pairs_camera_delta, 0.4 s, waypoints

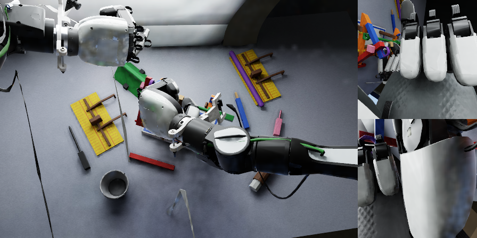R 3 -41 684, 20 -18 96, 94 31 -13, 11, tips 23 91 78, 27 57 83, 23 74 8, 40 72 -2, 58 70 -13. L -124 -196 635, 12 -17 98, 98 18 -9, 91, tips 30 -133 70, 34 -18 82, 15 -76 6, 30 -74 -6, 46 -72 -18. Camera 744, 0 -40 -92

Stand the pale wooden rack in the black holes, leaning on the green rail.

R: position x=+3 y=-5 z=+5 rotation rx=-2.1 ry=-0.9 rz=+0.4 grip=-11 thumb thumb_x=+0 thumb_y=+0 thumb_z=+0 | L: position x=+0 y=+0 z=+0 grip=+6 thumb thumb_x=+0 thumb_y=+0 thumb_z=+0 index index_x=+0 index_y=+0 index_z=+0 middle middle_x=+0 middle_y=+0 middle_z=+0
